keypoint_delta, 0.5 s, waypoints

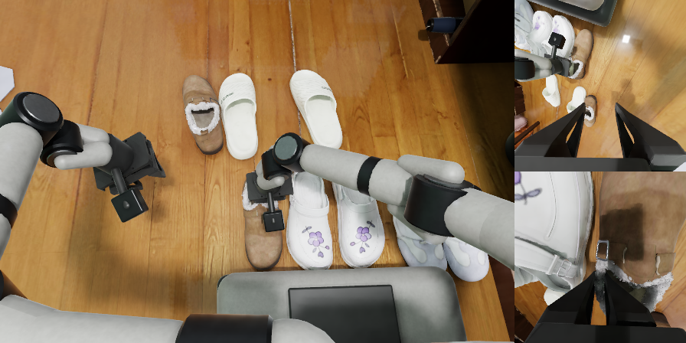R 49 911 320, 18 98 3, -98 18 -10, 13. L -195 683 272, 33 94 1, -88 31 -37, 48. Camera 977, 1 92 39, 100 -1 0

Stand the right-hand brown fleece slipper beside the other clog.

R498501497515498502482503498 L500500500496501498504499502
